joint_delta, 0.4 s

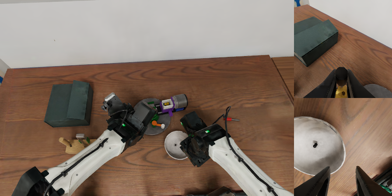R joints 20 73 46 -62 -2 79, 180 -180 100, -1 3 -100, -86 -52 -1, 36. L joints -42 95 65 -32 -60 -66, 363 113 203, 77 47 -44, 57 -81 12, 15. Camera 55 -3 819, 48 -3 -88, -6 -100 -1

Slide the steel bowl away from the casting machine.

R498509498502514493501 L483543513493461461485
